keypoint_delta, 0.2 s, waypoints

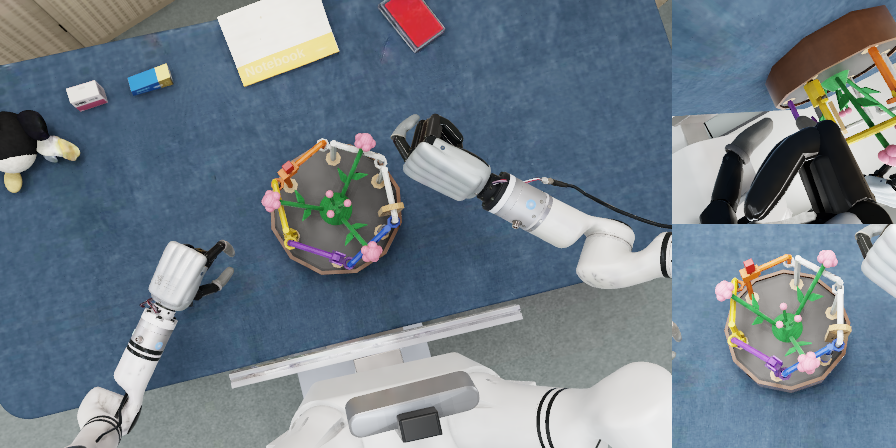R 134 713 225, -12 64 76, -98 -18 0, 21, tips -20 102 114, -37 122 138, -30 83 79, -44 83 63, -60 81 54. L -189 909 21, 87 49 9, 15 -42 89, 22, tips 17 98 119, 42 119 139, 32 81 77, 43 81 61, 56 86 48. Camera 1008, 0 99 10, 100 0 0

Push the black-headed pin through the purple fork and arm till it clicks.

R500500500506501500493499500t500500499i500500500 L476508485492514508493511493t500500499
